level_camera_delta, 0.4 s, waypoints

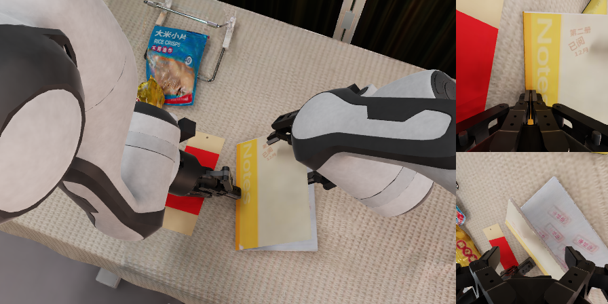R 107 751 334, -47 87 14, 65 45 -61, 85. L 6 815 296, 72 70 -2, 70 -72 -3, 1. Camera 837, 0 91 42, 100 0 0

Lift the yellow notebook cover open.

R501502490499496499499 L503505495499501501499
